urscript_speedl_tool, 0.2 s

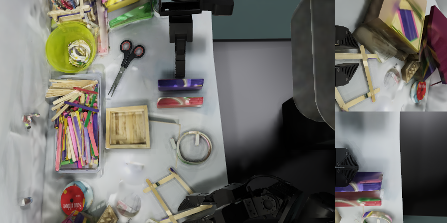R 33 928 288, 2 84 -54, 2 -54 -84, 0. L 47 921 -80, -67 70 -23, -32 -1 95, 28. Camera 946, 0 98 19, 100 0 0

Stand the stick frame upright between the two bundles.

speedl(in_tool([0.000, 0.000, 0.000, 0.00, 0.00, 0.00]), a=5) # right
rq_move(255) # right
speedl(in_tool([-0.012, 0.001, 0.013, 0.00, 0.00, 0.00]), a=5) # left
rq_move(191) # left
